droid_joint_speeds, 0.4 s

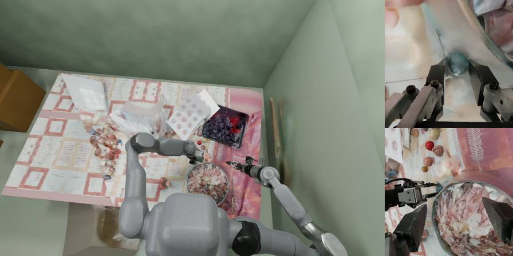R joints -103 10 51 119 137 -36 24, 369 -236 226, 33 54 -77, -17 -77 -61, 68. L joints -23 -79 102 -80 -54 26 25, 414 -12 17, -4 -20 -98, -98 20 0, 25. Camera 64 6 1435, 41 2 -91, 10 -100 2

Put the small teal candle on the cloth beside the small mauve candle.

[0.00, 0.00, 0.00, 0.00, 0.00, 0.00, 0.00, 0.23, -0.35, 0.25, -0.02, -0.46, -0.02, 0.11, 0.07, 1.00]
